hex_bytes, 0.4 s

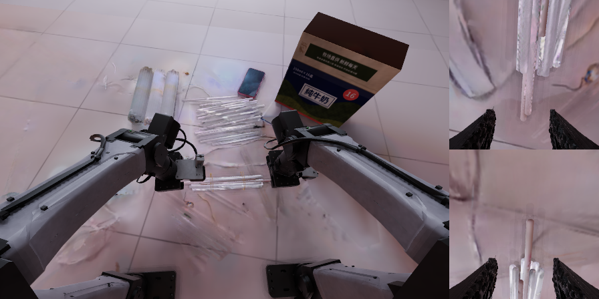R 171 538 161, 0 100 2, 9 2 -100, 49. L -128 541 150, 11 99 3, 10 2 -99, 48. Camera 590, 2 91 42, 100 -3 0

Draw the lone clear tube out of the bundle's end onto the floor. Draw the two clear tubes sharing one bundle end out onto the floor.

7F87FE8058017F77FA7D07FA8038078028048047E4
